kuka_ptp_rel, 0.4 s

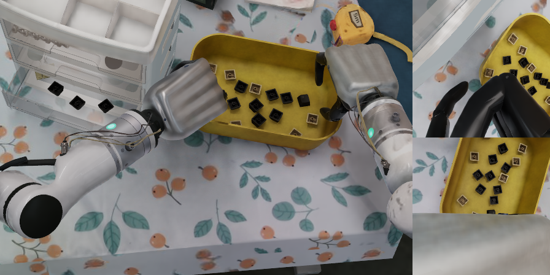R joints 32 -76 11 -103 -42 63 -44, 417 -285 87, 11 35 -93, 99 7 14, 35, tips -12 95 118, -27 125 139, -27 80 81, -39 88 64, -56 85 55. L joints -68 -110 -12 -75 61 50 73, 411 -84 76, 32 -11 -94, 37 -90 23, 35, tips 5 95 119, 25 123 142, 24 80 83, 37 88 66, 53 88 56. Camera 2 9 866, 41 -13 -90, -7 -99 11

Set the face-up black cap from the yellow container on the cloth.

R: GRIP(32.8)
L: PTP_REL {A1 -1.71, A2 0.26, A3 0.95, A4 3.47, A5 2.99, A6 -1.80, A7 -2.23}
L: GRIP(32.2)
